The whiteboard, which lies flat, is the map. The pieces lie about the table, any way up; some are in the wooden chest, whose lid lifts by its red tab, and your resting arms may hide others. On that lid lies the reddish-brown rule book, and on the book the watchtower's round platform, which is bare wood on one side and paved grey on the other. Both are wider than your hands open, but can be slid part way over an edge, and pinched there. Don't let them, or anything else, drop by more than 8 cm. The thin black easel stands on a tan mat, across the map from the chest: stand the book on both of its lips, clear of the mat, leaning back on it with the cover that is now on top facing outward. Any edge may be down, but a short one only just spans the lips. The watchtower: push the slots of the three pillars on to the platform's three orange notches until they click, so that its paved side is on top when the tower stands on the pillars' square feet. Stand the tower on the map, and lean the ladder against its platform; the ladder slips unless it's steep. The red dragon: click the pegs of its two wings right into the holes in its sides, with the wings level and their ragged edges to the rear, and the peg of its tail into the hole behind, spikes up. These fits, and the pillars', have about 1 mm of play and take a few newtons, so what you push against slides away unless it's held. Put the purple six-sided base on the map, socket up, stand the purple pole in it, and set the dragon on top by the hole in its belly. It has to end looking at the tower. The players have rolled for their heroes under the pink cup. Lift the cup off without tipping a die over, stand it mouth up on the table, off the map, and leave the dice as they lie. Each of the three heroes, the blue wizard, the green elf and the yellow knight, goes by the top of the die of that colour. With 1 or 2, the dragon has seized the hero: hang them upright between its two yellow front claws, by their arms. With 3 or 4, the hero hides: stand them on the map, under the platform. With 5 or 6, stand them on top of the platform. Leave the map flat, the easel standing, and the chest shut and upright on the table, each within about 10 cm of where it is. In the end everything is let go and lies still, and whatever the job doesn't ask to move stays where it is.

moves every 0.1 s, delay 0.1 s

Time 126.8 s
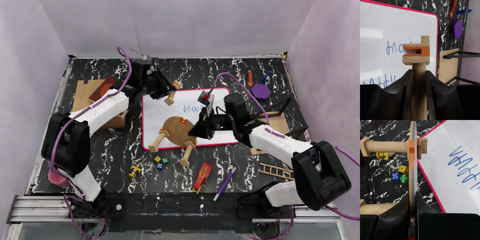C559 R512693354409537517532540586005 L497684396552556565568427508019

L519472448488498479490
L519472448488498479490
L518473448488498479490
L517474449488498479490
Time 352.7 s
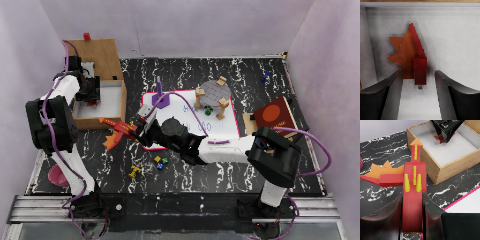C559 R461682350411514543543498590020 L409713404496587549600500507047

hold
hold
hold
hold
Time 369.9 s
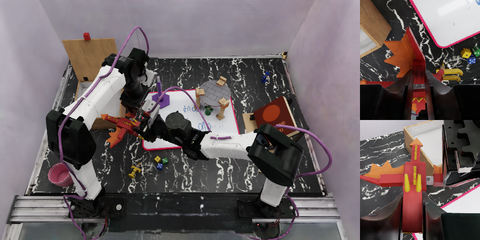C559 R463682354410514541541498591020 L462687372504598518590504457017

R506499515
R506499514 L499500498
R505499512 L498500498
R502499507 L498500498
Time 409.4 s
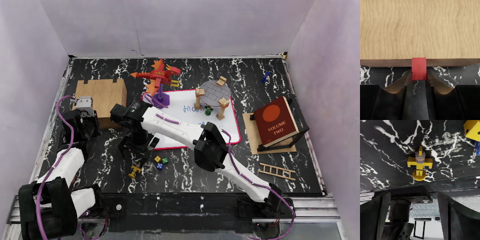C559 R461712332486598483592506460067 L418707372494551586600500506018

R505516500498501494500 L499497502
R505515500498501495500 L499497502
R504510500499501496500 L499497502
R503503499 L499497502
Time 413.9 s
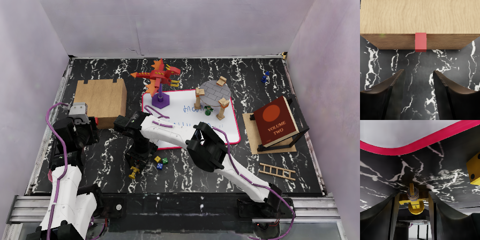C559 R462728330490597480590500457040 L418700360493550586600500507042

R500499500500500500460
hold
hold
R499499501
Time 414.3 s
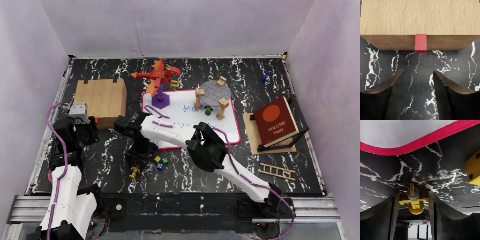C559 R462728330491597480590500457040 L418699361493550587600501507042

R499499501
hold
hold
hold
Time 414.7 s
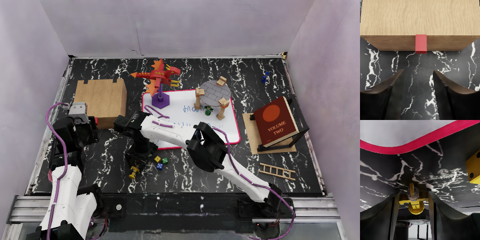C559 R462727330490597480590500457040 L418699361493549587600501507042

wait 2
R500488500
R500475500
R504464501502499501490
R511461501503498500490
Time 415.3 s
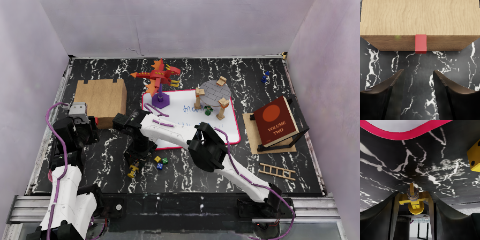C559 R460723331489597481590502457040 L418699361493549587600501507042

R527464503508494501490
R537463507514490504490
R545465512518487506490
R541465519522485510490
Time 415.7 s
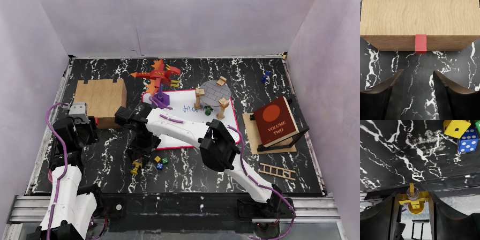C559 R471707329488598488593507464040 L418699361493549587600501507042

R535470525523484512490
R534477526524483510490
R533481527524483509490
R532482528524483509490
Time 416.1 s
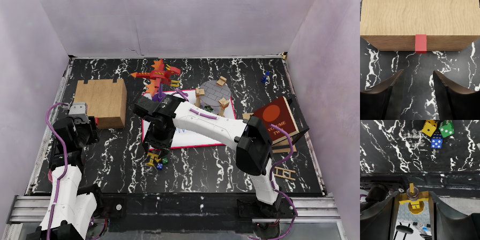C559 R483693334476597505595525480040 L418699361493549587600501507042

R528483530524483509490
R524484531524483510490
R520485532525482509490
R519488533525482509490
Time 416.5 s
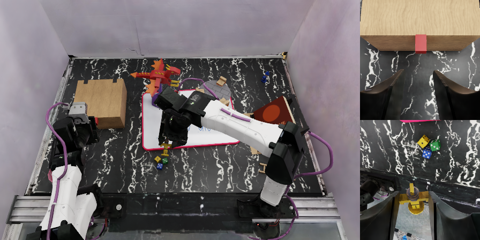C559 R493685339465592519593536498040 L418699361493549587600501507042

R517487535525482509490
R516486536525482509490
R514485537524482510490
R511485535524480510490
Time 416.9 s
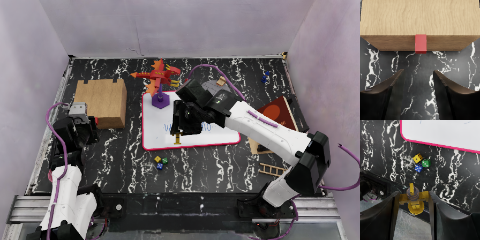C559 R503677349453581535588542521040 L418699361493549587600501507042

R508486535524480511490
R506486535524479511490
R503486535524478511490
R502485536524478512490
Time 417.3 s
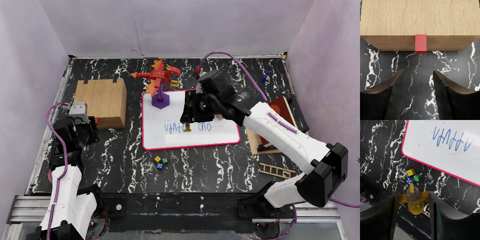C559 R510671357443571542582543539040 L418699361493549587600501507042

R500485537525477512490
R499486536525477512490
R497486537526477512490
R496486538526477513490
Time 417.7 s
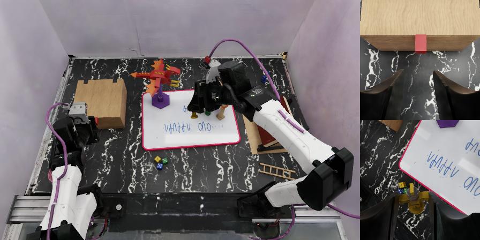C559 R515665368429555545569540561040 L418699361493549587600501507042

R494488541526476513490
R492492543526476512490
R490498546525476511490
R489498546525476511490
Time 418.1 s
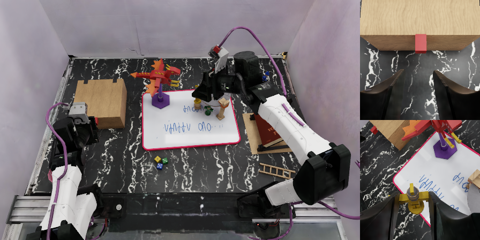C559 R517661378419539543556533576040 L418699361493550587600501507042

R489493547527477512490
R489487548529477514490
R489487544530478514490
R489493539529479513490
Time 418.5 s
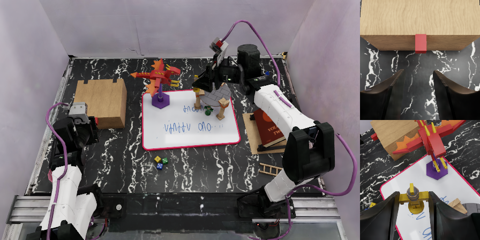C559 R516662392410525535541523588040 L418699361493550587600501507042

R489505530523483509490
R489513524517487506490
R489520518512491504490
R490524515509494503490
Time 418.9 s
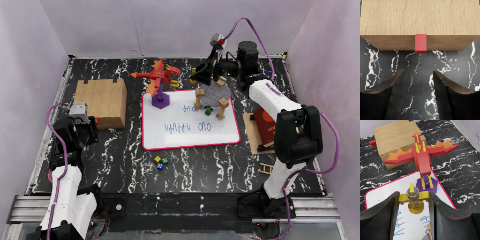C559 R514664400404512527528512595040 L418699361493550587600501507042

R490529514508496502490
R491535513506496502490
R491541512504497501490
R491545510502497501490
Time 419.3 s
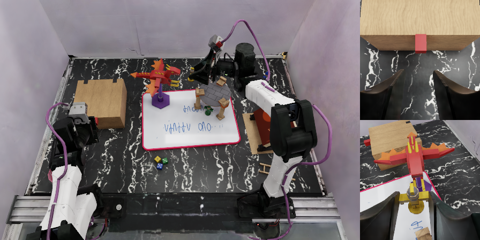C559 R513668405404509526527507596040 L418699361493550587600501507042

R492541506501497500490
R489537503501497500490
R488533502
R487532502
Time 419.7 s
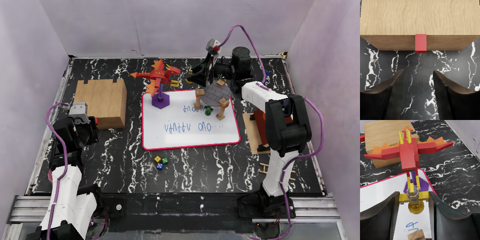C559 R512673407404509525526506596040 L418699361493550587600501507042

R490532502
R491531503
R491528503
R489527503
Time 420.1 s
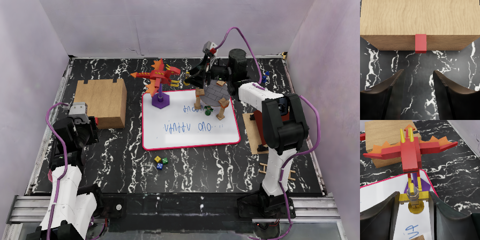C559 R509676407403508524524506597040 L418699361493550587600501507042

R488528503
R489527503
R492524504
R495521504
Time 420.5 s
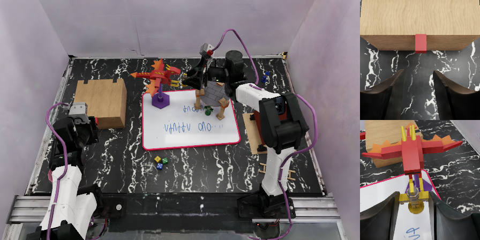C559 R507678406403509523523506597040 L418699361493550587600501507042

R496520504
R496520504
R496520504
R497519503
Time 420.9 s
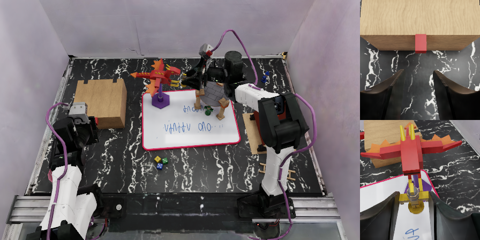C559 R506679407403509523524505597040 L418699361493550587600501507042

R498512501
R499503499
R500499498
hold
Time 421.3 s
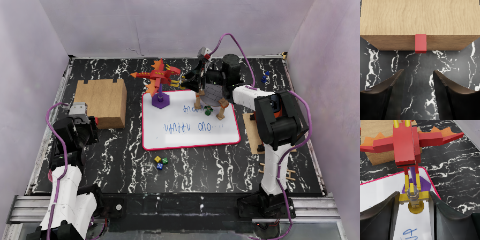C559 R505683408403509523523506597040 L418699361493550587600501507042

hold
hold
R501498499
R501498500
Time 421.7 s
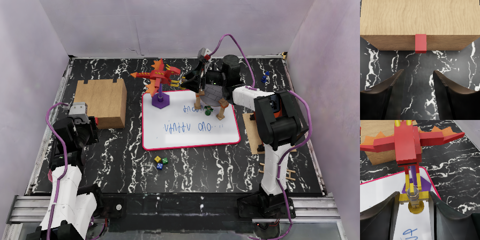C559 R505684408403509523523505597040 L418699361493550587600501507042

R501498499
R500498500
R500498500
R501498500
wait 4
R500498500
R500498500
R500497500
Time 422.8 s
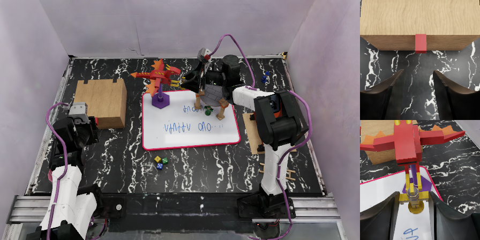C559 R505684407403509523523506597040 L418699361493550587600501507042

R500497500
R498497500
R496496501
R493496501
R491495501
R490494502
R489494503
R490492505
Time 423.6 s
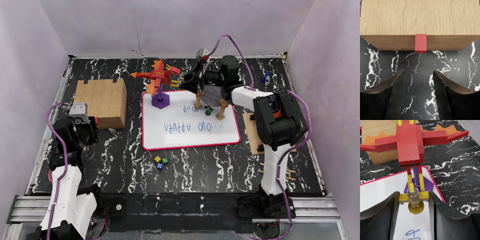C559 R504685407403510522523507597040 L418699361493550587600501507042

R489492506
R491493506
R493496505
R496497505
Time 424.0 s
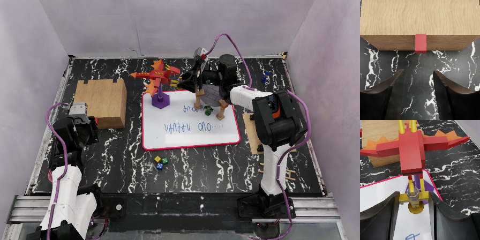C559 R502683407403509522523506597040 L418699361493550587600501507042

R497498505
R497498505
R496498505
R497498505
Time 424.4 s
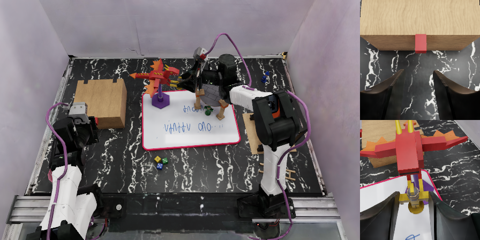C559 R502683407403509523523505597040 L418699361493550587600501507042

R497502503
R498506501
R499508501
R500507501
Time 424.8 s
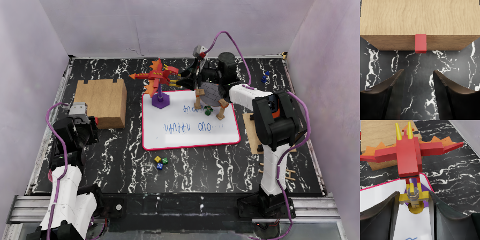C559 R501681408403508523523504597040 L418699361493550587600501507042

R500504500
hold
hold
hold
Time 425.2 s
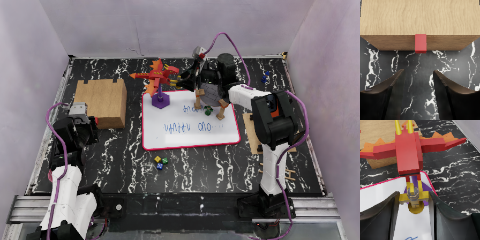C559 R501683408403509523523505597040 L418699361493550587600501507042

hold
hold
hold
hold
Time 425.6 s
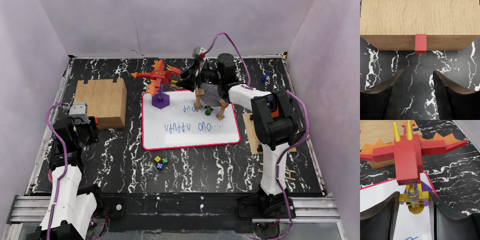C559 R501683408403509523523506597040 L418699361493550587600501507042

hold
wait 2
R497500500501500501490
R494501500
R494501500
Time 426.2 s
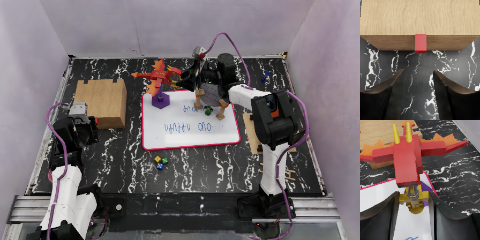C559 R501683408403509523523505597040 L418699361493550587600501507042

R493505500501500501490
R494508501
R496510502
R496512502
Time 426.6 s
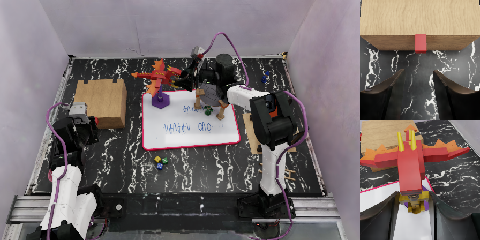C559 R499682408403507522523503597040 L418699361493550587600501507042

R497514502
R498513502
R498513501
R499511501
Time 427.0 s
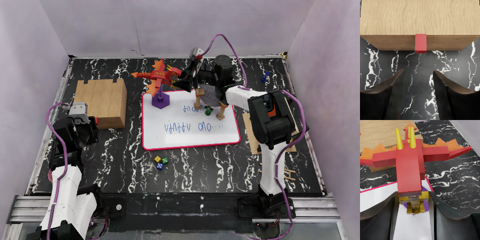C559 R498683408403507523523503597040 L418699361493550587600501507042

R499510501
R499510500
R500510500
R500510500
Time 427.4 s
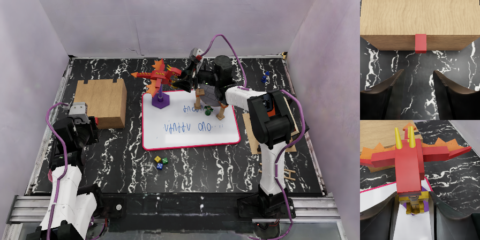C559 R498684408403506523523503597040 L418699361493550587600501507042

R500510500
R500510500
R500508500
R500505499
R501502499
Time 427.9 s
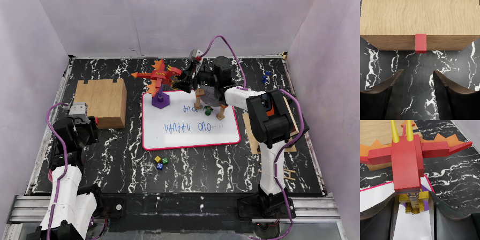C559 R498686409403507523523504597040 L418699361493550587600501507042

hold
hold
hold
hold
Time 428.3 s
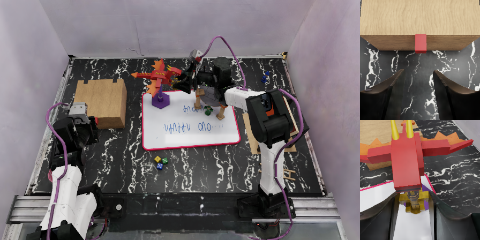C559 R498686408403507523523504597040 L418699361493550587600501507042

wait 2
R500499500501500501528
R500499500501500501528
R500499500500500500527
hold
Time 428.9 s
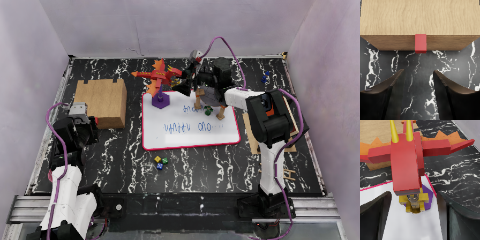C559 R498686408403507523523504597066 L418699361493550587600501507042

hold
hold
hold
hold
hold
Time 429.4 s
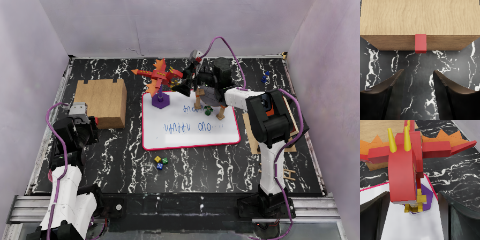C559 R498686408403507523523504597067 L418699361493550587600501507042

hold
R500498500
R500497501
R500496501
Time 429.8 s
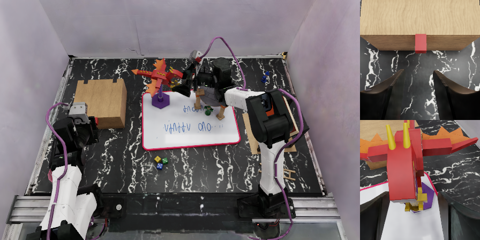C559 R498687408403508523523506597067 L418699361493550587600501507042

R500496501
R500496501
R500496501
R499496501
R500496501
R500496501
R500496501
R499496501
R500497501
R500498500
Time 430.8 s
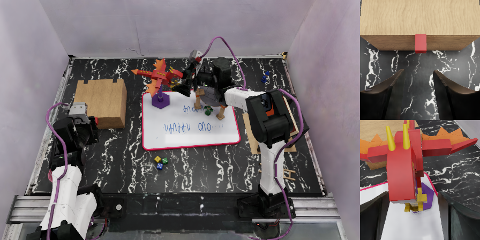C559 R498687408403508523523505597067 L418699361493550587600501507042

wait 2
R512497497
R524496494
R534494492
R542492489
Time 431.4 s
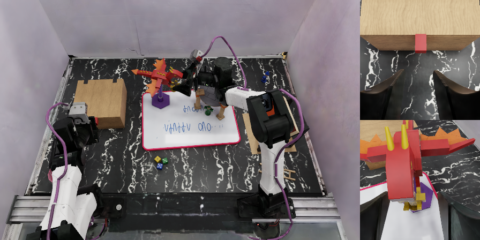C559 R500686408403508524524505597067 L418699361493550587600501507042

R545488492500501498500
R544488494498503496500
R542490496496504495500
R543494498493505493500
